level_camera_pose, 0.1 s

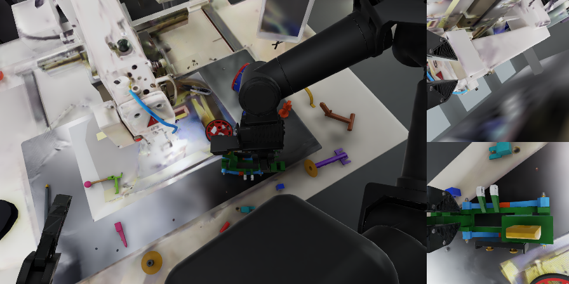R 158 686 227, 24 97 -1, 3 0 100, 16. L -322 509 82, 17 -13 98, 43 -88 -20, 29. Camera 757, 0 92 39, 100 0 0
R540671307524597499503500600016 L419627270517487598543412480029

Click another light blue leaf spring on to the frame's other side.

R539672307525597500503500600000 L419627270517487598543412480030
